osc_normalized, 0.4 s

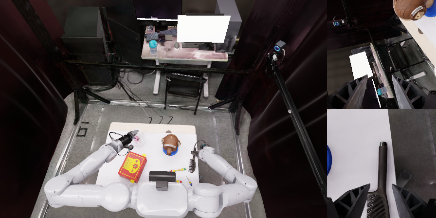R 386 -253 89, 30 15 -94, -13 -97 -19, 33. L 437 198 378, 74 -59 -32, -12 36 -93, 36. Camera -105 -16 1518, 54 3 -84, 4 -100 -1

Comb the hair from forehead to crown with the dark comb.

[0.007, 0.021, -0.039, 0.010, 0.031, -0.028, 0.19, 0.000, 0.000, 0.000, 0.000, 0.000, 0.000, 0.09]
